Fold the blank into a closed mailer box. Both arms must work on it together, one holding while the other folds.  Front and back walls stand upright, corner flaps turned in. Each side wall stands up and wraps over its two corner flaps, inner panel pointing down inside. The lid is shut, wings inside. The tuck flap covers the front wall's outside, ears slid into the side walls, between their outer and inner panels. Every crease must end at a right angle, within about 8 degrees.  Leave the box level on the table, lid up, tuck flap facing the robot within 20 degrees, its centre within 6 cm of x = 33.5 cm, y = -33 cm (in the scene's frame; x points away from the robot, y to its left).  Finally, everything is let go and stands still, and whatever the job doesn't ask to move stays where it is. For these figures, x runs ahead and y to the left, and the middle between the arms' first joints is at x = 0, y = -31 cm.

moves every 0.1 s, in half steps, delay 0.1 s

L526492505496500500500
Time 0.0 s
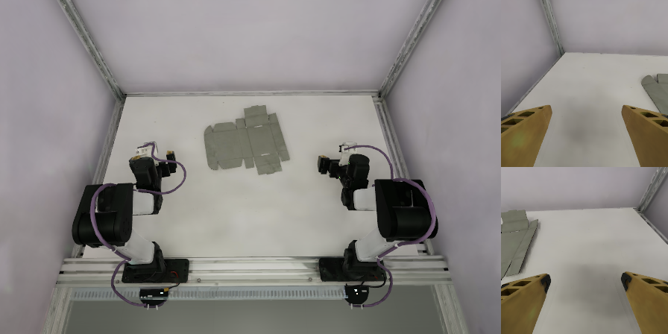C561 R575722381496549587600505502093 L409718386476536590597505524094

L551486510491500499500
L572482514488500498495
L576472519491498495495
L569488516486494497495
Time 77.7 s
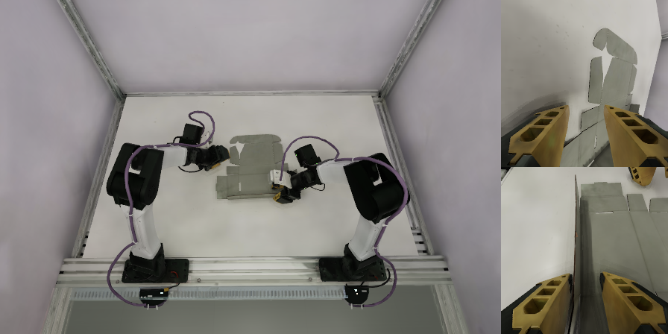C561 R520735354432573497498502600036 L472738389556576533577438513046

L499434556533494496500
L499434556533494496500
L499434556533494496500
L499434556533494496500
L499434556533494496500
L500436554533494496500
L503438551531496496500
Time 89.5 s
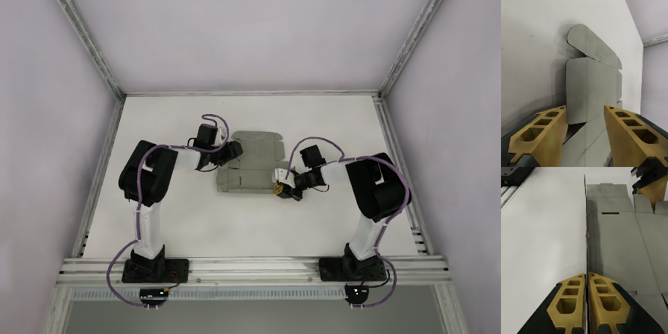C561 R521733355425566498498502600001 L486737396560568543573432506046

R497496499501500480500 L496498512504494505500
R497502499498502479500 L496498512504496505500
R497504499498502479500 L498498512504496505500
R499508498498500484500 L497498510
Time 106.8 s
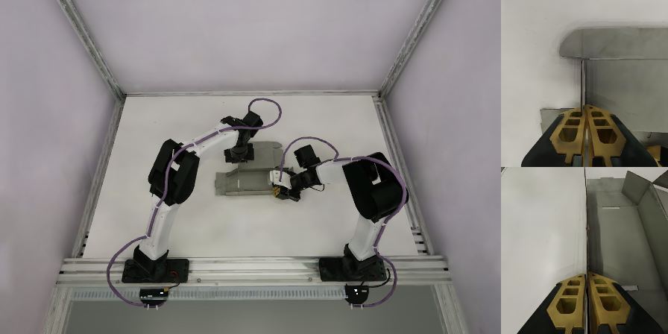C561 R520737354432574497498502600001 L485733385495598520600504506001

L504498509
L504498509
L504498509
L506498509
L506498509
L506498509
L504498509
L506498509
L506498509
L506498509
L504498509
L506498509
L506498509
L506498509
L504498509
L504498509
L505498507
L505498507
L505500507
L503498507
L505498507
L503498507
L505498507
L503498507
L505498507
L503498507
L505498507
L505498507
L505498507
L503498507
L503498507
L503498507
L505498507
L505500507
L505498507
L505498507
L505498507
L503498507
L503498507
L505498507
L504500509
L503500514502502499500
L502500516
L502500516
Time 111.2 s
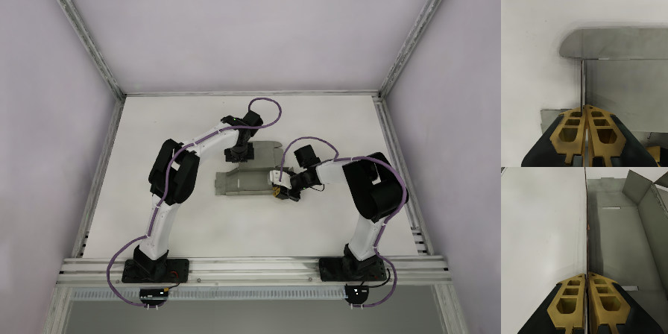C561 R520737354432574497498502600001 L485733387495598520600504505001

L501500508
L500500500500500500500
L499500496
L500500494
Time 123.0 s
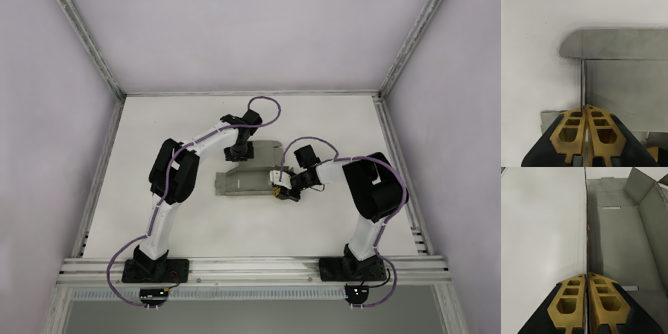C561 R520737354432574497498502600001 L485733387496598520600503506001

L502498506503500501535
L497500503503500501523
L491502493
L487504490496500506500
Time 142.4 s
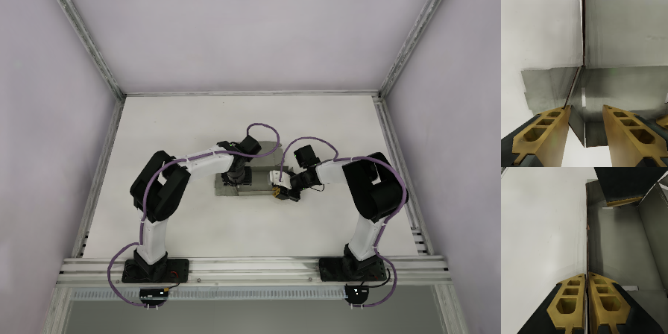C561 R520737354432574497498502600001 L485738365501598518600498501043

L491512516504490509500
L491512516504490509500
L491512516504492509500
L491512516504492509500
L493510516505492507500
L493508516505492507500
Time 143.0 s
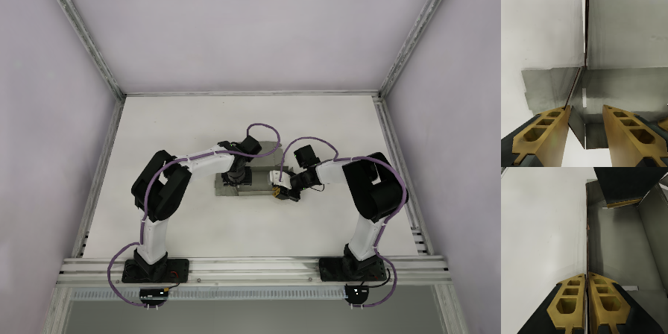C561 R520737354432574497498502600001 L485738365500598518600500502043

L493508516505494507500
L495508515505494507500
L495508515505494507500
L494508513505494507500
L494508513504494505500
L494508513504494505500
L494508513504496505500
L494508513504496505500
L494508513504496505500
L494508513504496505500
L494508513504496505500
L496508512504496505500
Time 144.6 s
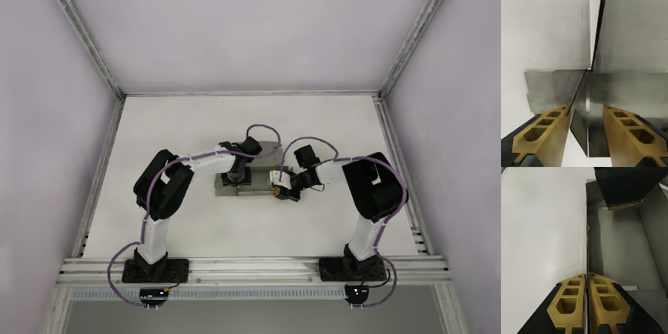C561 R520737354432574497498502600001 L484739366497598519600503504043

L503496507
L503498507
L503498507
L503498507
L503498507
L501498508
L503498507
L502498506
L500500504
L500500504
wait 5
L501500502500498500464
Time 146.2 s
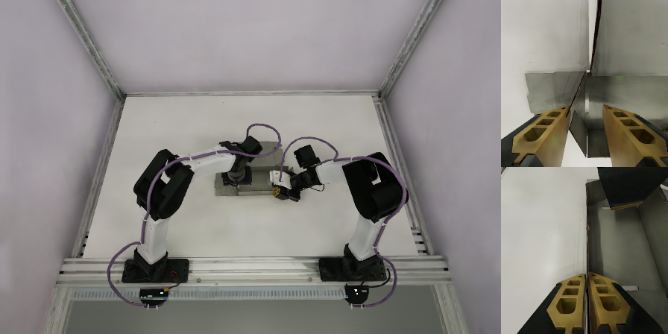C561 R520737354432574497498502600001 L484739366497598519600503505043

L501498502500498500464
L501498502500500500482
hold
hold
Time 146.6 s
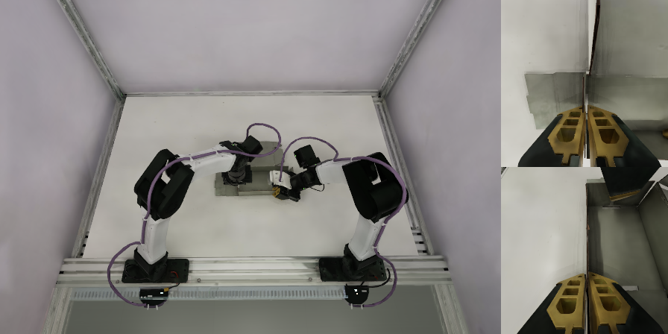C561 R520737354432574497498502600001 L484739367497598519600502505003

hold
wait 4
L496500501499500503522
L491500506499500503522
L496472500497500493512
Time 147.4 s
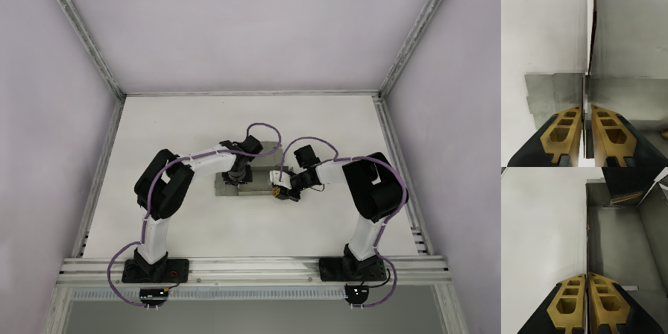C561 R520737354432574497498502600001 L484739367497598520600502505018

L499442492498502484500
L499432492497502482500
L503422492500504478500
L505424491500506478500
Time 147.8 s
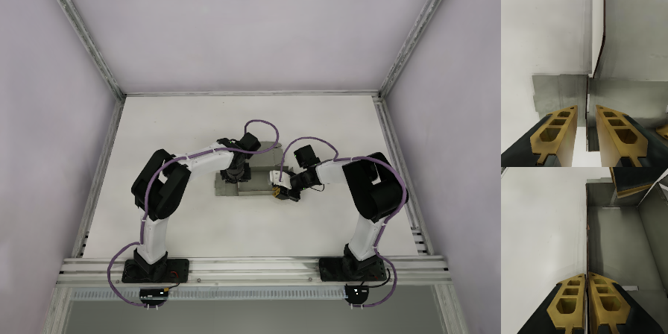C561 R520737354432574497498502600001 L483735368499598520600500507024

L504432490499506481500
L493450494502506471509
L487462499507506458509
L473470496507506452514
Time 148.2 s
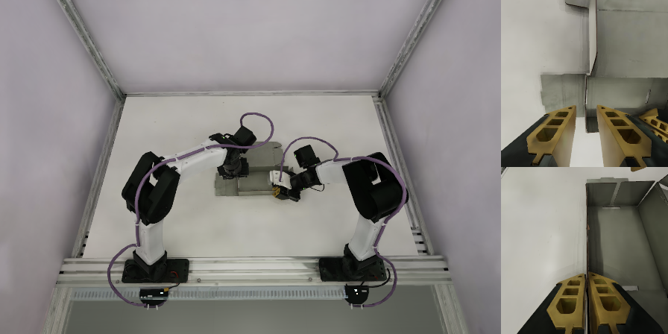C561 R520737354432574497498502600001 L482729368506598521599493507030

L474470495508508450510
L487464499509512447514
L490460497510514444509
R501498497497500510500 L490458496510514444514
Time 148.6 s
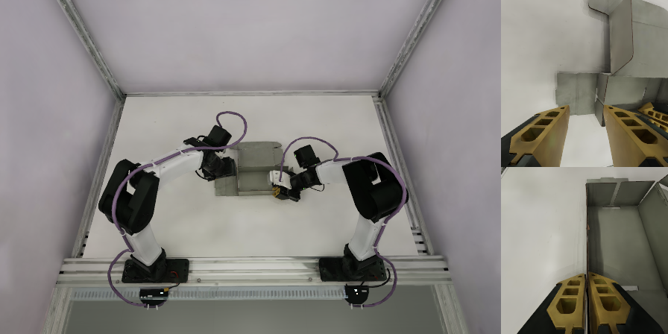C561 R520737354432574497498502600001 L474728368522595521596475511047

R500498496494498517500 L489458494510516444510
R500506489493498520500 L491480493509516451505
R504516490492498518500 L492500490508516460500
R503514490494498517500 L492522486506516465500
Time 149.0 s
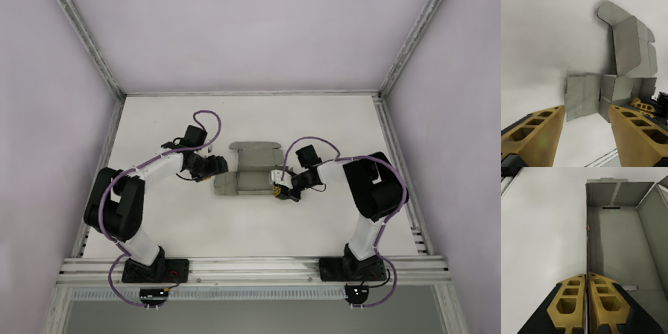C561 R520736354428570495497505600001 L467727368539589522590458512059

R500508496498498516500 L492528486503514471500
R502508495499500513500 L498522490505514474500
R500500500505500507500 L508526493505514481500
R500496504507502501500 L516526491507512484500
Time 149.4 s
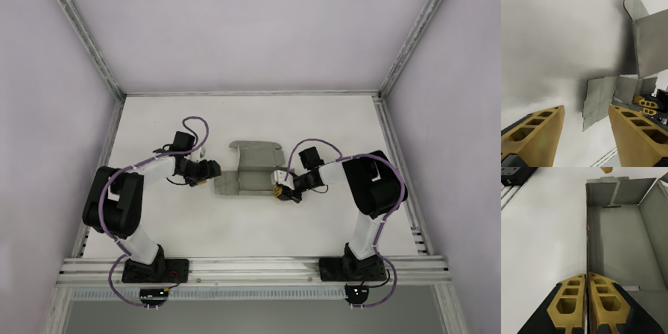C561 R520736353424565494497505600001 L463733367546586520586451512059

R500496504506502500500 L519520493507512486500
R500496504506502500500 L517518493506510487500
R500496506506502500500 L517514495506510487500
R500496506506502500500 L516516491506510487500
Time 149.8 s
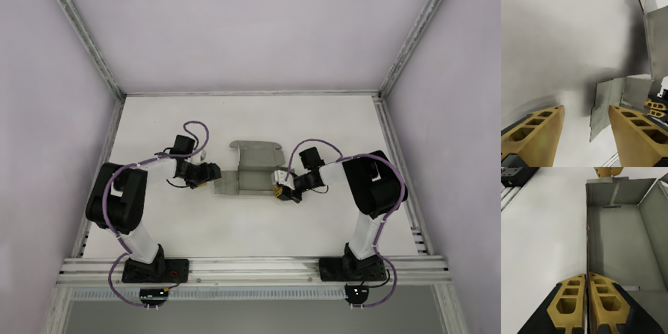C561 R520736353423564494497505600001 L463737367547586520586450511059

R500496506506502500500 L515514488506510487500
R503496507506502500500 L515502490506508487500
R503496507506502500500 L517490493506508487500
R500496506506502500500 L516486491506508487500
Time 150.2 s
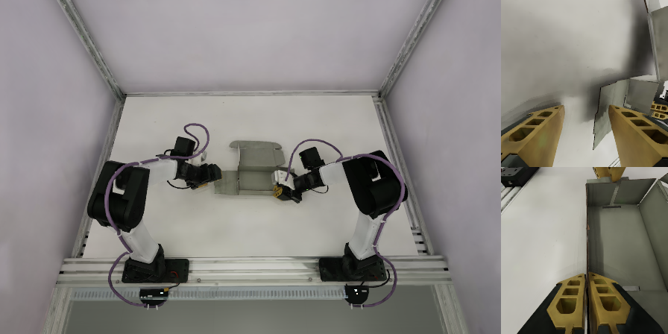C561 R520736353423564494497505600001 L464739367548585522586450510059

R500496506506502500500 L516484491506508487500
R500496506506502500500 L515486490504508488500
R502496506506502500500 L516486491504508488500
R500496506506502500500 L516484491506508487500
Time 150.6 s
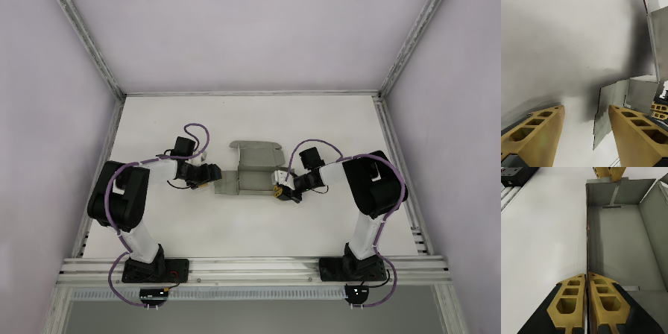C561 R520736353423564494497505600001 L464739367548585522586450510059

R500496506 L516484491506508487500
R500498506 L515486490504508488500
R502496506 L516484491504508488500
R503498507 L516484491506508487500
R502498506 L516484491506508487500
R500496506 L515486490504508488500
R500498506 L515486490504508488500
R500498506 L516484491506508487500
R502498506 L516486491504508488500
R500496506 L515486490504508488500
R502498506 L516484491504508488500
R500498506 L515486490504508488500
R500498506 L515486490504508488500
R500496506 L516484491506508487500
R503498507 L516484491506508487500
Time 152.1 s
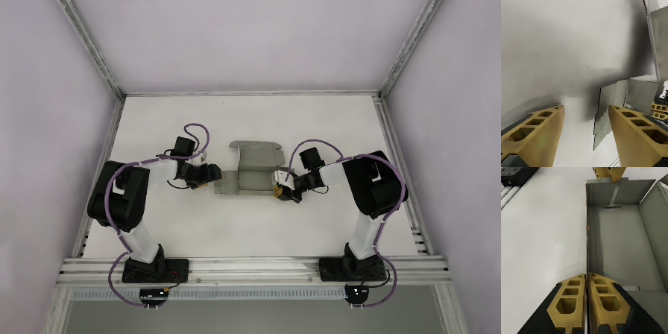C561 R520736353423564495497504600001 L464739367548585522586450510059

R502498506 L516486491504508488500
R502498506 L516484491504508488500
R500498506 L516486491504508488500
R502498506 L516486491504508488500
R500498506 L516484491506508487500
R500498506 L516484491506508487500
R500498506 L516484491504508488500
R502498506 L516486491504508488500
R502498506 L516486491504508488500
R502498506 L516484491506508487500
R501498504 L516484491506508487500
R501498504 L516484491504508488500
R501498504 L516486491504508488500
R501498504 L516484491506508487500
R501498504 L516484491506508487500
R501498504 L516484491504508488500
R501498504 L515486490504508488500
R502498506 L516484491506508487500
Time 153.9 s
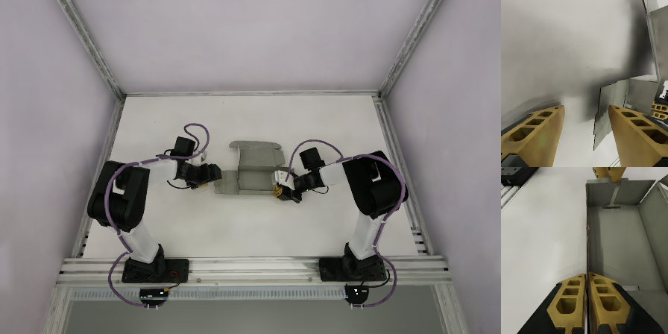C561 R520736353423564495497503600001 L464739367548585522586450510059

R502498506 L516484491506508487500
R501498504 L516484491506508487500
L516486491504508488500
R499498503 L516486491504508488500
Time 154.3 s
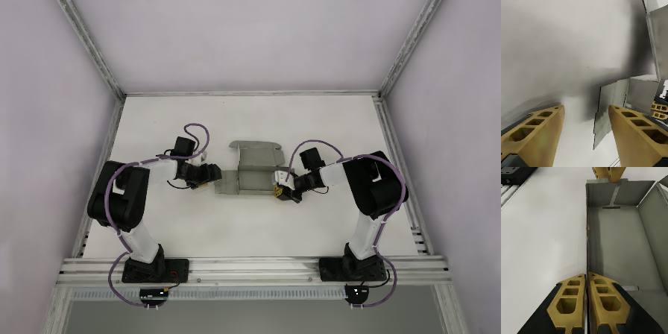C561 R521736354423564496497503600001 L464739367548585522586449510059

R501498502 L512486493504508490500
R501498504 L512486493504508490500
R501496504 L512486493505508491500
L510488494505506491500
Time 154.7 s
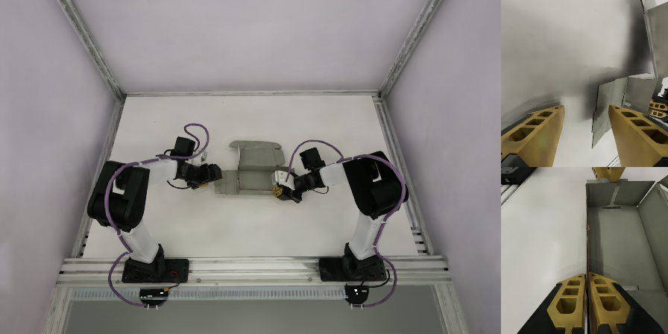C561 R521736354423564496497502600001 L464738367549585521585448509059

L510488494505506491500
L510488494505506491500
L510488492505506491500
L510488492505506491500
L509486494505506491500
L509486496503506492500
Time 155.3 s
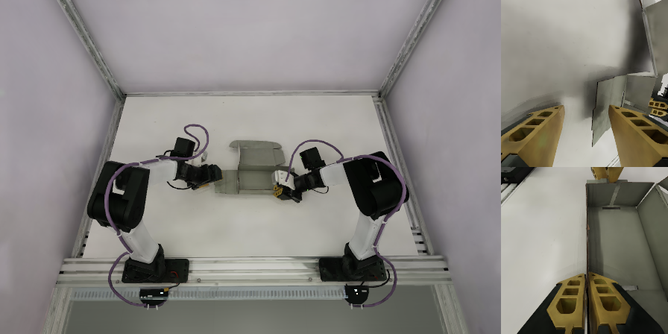C561 R521736354424564497497502600001 L465738367550584521585448508059

L507486497504504494500
L507488497504504494500
L506488498504504494500
L506488498504504494500
L506488498504504494500
L506488498504504494500
L506488498504504494500
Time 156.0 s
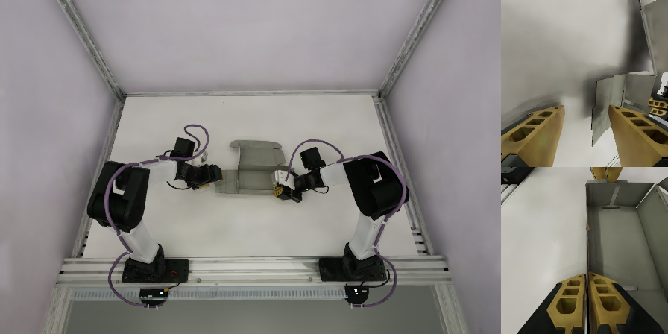C561 R521736354424564497498502600001 L465738366551584521584447508059

L506488498504504494500
L504490499
L503492501
hold
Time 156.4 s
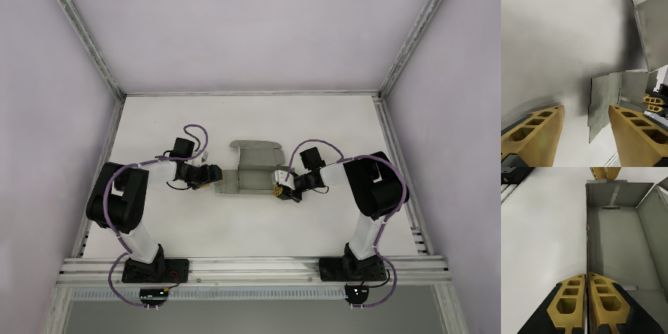C561 R521736354424564497498502600001 L466737366553582521583445506059

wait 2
L510500509503498503500
L521500515505496507500
L533498519505496507500
L539494523504494505500
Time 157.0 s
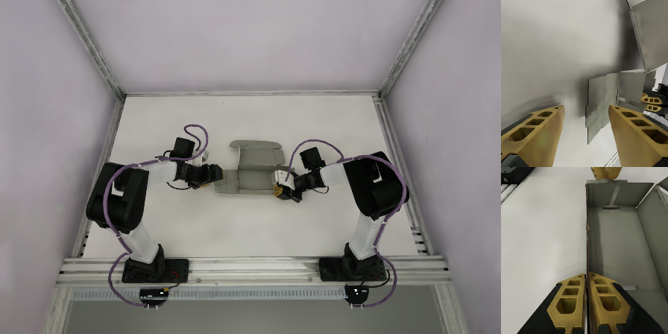C561 R521736354424564497498502600001 L467737366553582522583445504059

L537494524504492505500
L536496525503490503500
L535502523501490504500
L536506520500490504500
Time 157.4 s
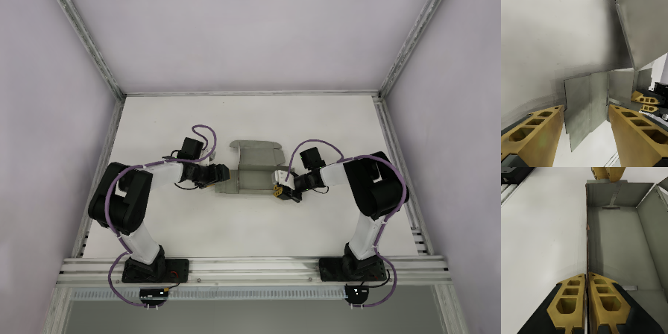C561 R521736354424564497498502600001 L473735366554581522583444502059

L537508522500490504500
L536510520500492504500
L536512520498492505500
L536512520500492504500
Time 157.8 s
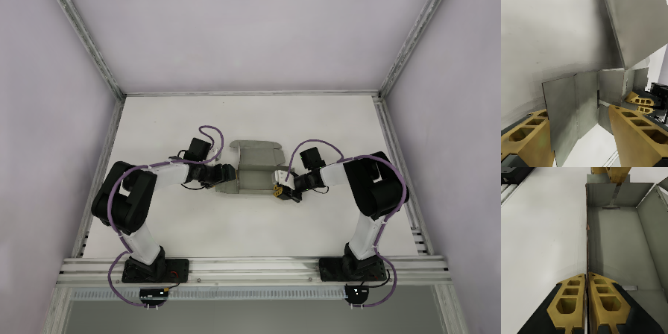C561 R521736354424564497498502600001 L478735366555581522583444502059

L537510522500490504500
L538510519500490504500
L526512516498492505500
L513514512498492505500
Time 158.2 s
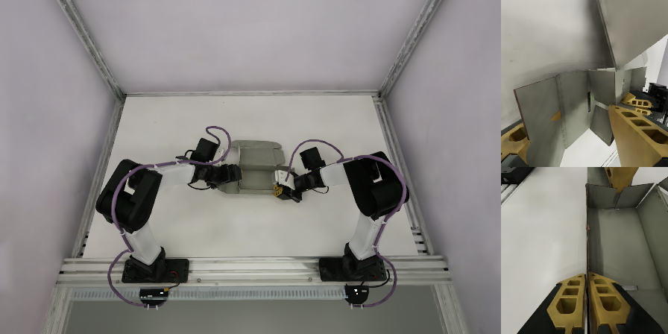C561 R521736354424564497498502600001 L483735366555581521582443502059

L503514512498492505500
L503514512498492505500
R499494503501500491500 L503514512498492505500
R499488507503500481500 L503514512498492505500
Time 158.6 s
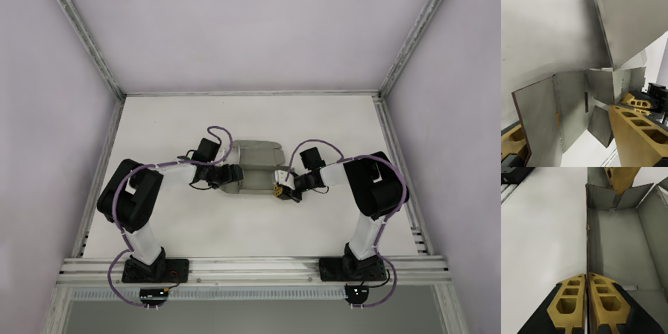C561 R521736354424564497498502600001 L484735366555581521582443503059

R497486510504502479500 L503514512498494505500
R498492505504500479500 L503514512498494505500
R501506497498502479500 L503514512498494505500
R504516494496502478500 L503514512498494505500
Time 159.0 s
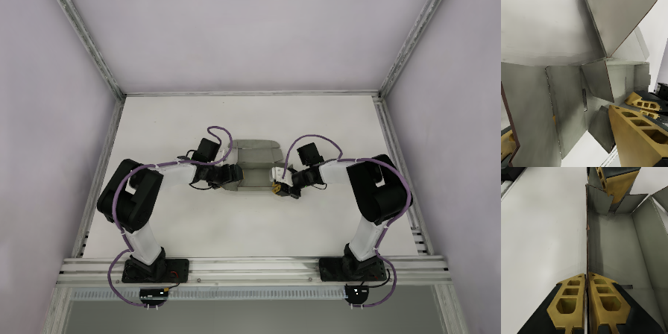C561 R520732356428569499498499600001 L484735366555581521582443503059

R504520494495502483500 L503514512498494505500
R504524494496502489500 L503514512498494505500
R504526494496500495500 L503514512498494505500
R504528494 L503514512498494505500
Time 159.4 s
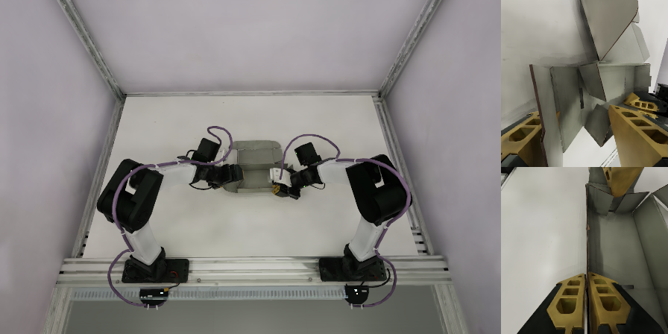C561 R520733355431572499498500600001 L484735366555581521582443503059

R505528491 L503512512500494504500
R505528491494500496500 L504506509501494504500
R505528491494500496500 L503502507
R505528491494500496500 L502500506
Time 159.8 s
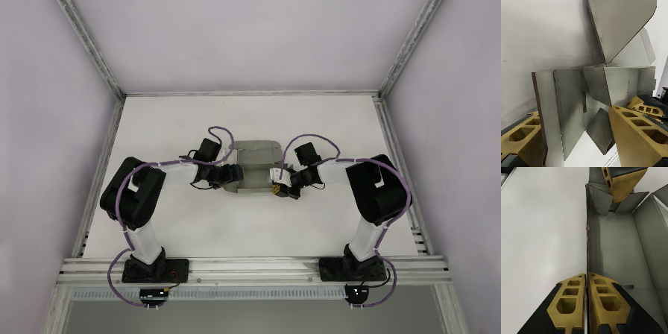C561 R520733355431572499498500600001 L484737367553582521583445506059

R505528491494500496500 L502500506
R505528491494500496500 L502500506
R505526491 L501500504
R504518494 L501500504
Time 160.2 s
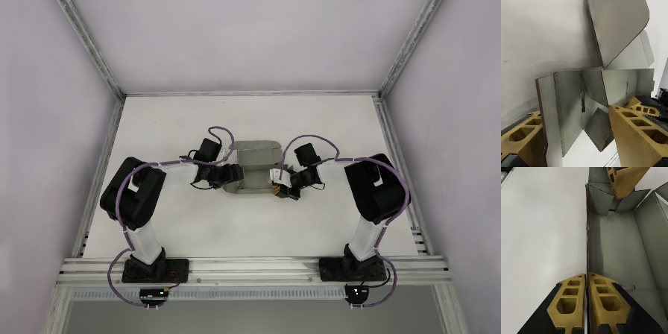C561 R520735355432573497498502600001 L484737367553582522583445506059

R503510497 L501500504
R502506499 L503500503
R502506499 L501500504
R502506499 L503500503
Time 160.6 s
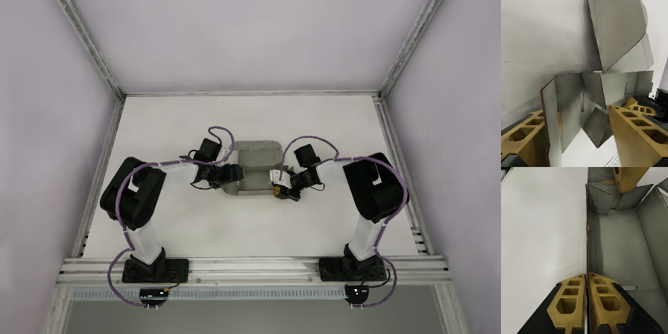C561 R520736354432573497498503600001 L484737367553582522583445506059

R502506499 L501500504
R502506499
R500504500
hold
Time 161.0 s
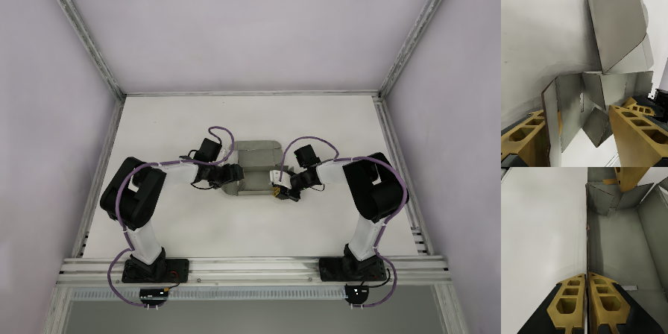C561 R520736354432573497498503600001 L484737367553582522583445506059

hold
hold
hold
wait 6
L499506486493500509500
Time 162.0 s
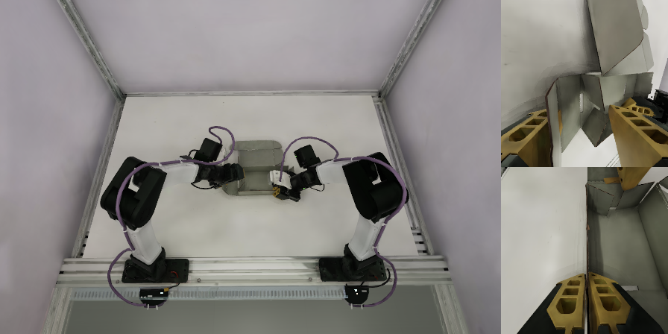C561 R520736354432573497498502600001 L484737368552582523583445506059

L497510471486500519500
L502508471485500521500
L500510472487500522500
L493514477488498529500
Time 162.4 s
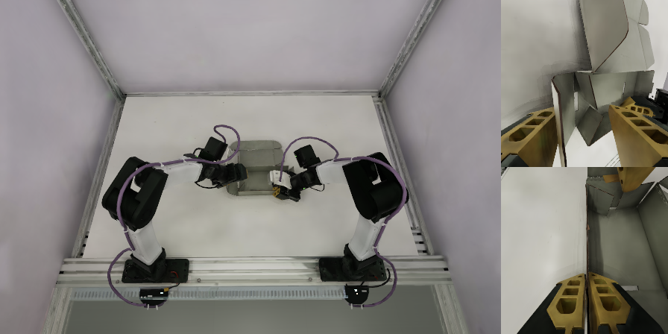C561 R520736354432573497498502600001 L487736367549585522586449505059

L489516478490498534500
L488516481491498538500
L484518483492498540500
L480520482491496542494
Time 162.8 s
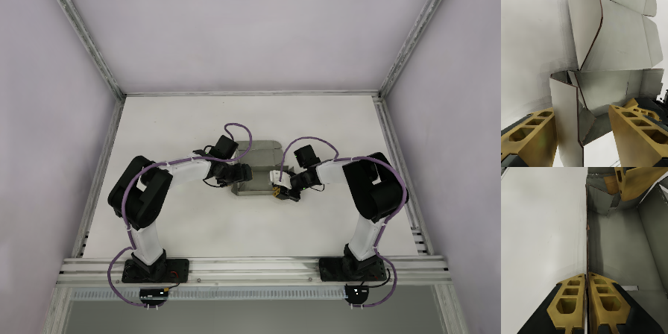C561 R520736354432573497498502600001 L489736366539590521591459504059

L476520484492496544494
L474520483491496542493
L471518481491496542500
L467518483490496540500
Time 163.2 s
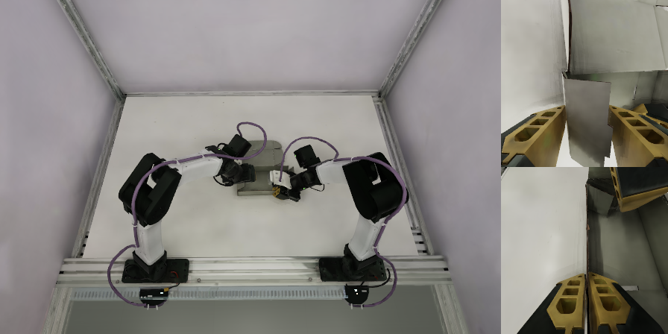C561 R520736354432574497498502600001 L491737367524595521597474504051

L469518482492496540500
L469516482492496540495
L469516482493496542495
L465512482494498533492
